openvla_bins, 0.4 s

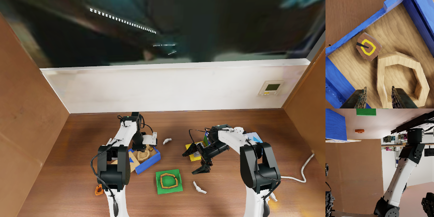R 130 258 741, -88 48 0, 35 63 -69, 87. L -110 228 890, 20 68 71, -2 73 -69, 22. Camera 882, -3 -69 -72

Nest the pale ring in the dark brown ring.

128 128 128 128 128 128 255 128 131 130 128 128 128 64
